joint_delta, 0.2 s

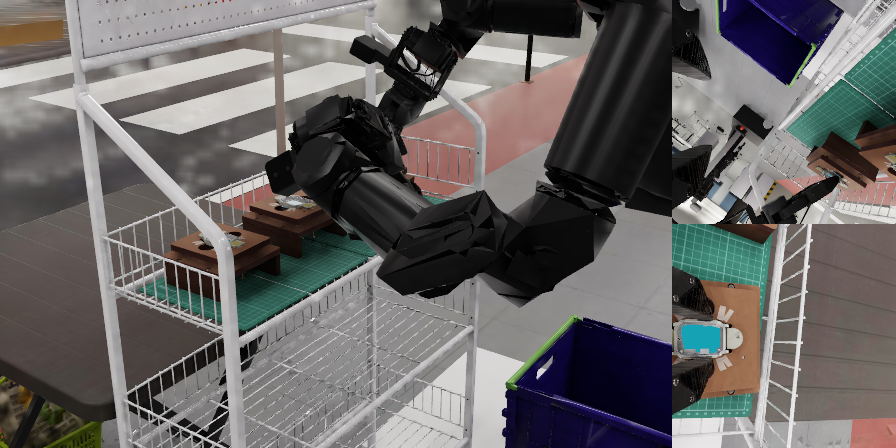R joints -54 -32 51 -63 -83 59 -29, 631 -253 111, 46 4 -89, 9 -100 0, 36. L joints -11 30 -21 -99 165 33 67, 396 4 214, 7 -87 -49, 60 -36 72, 61. Camera -200 1057 624, 53 -76 -38, -82 -57 0

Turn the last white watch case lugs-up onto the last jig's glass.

R502499499498500498500492 L500500500500500500500501
